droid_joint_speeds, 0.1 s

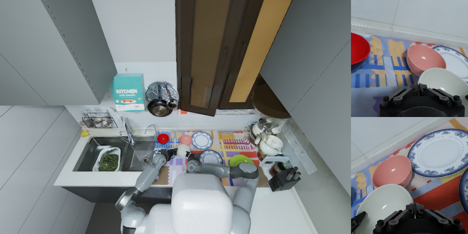R joints 11 54 -74 101 122 29 58, 598 -69 79, 75 4 -66, -28 -89 -37, 5. L joints 34 -63 7 -88 -65 34 -18, 635 48 79, 72 -44 -54, -26 -89 37, 5. Camera -54 16 1272, 68 4 -74, 3 -100 -2

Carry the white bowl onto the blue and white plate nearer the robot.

[-0.16, -0.70, 0.08, 0.39, -0.23, 0.02, -0.13, 1.00, -0.31, -0.24, 0.58, 0.09, -0.16, -0.20, -0.28, 1.00]
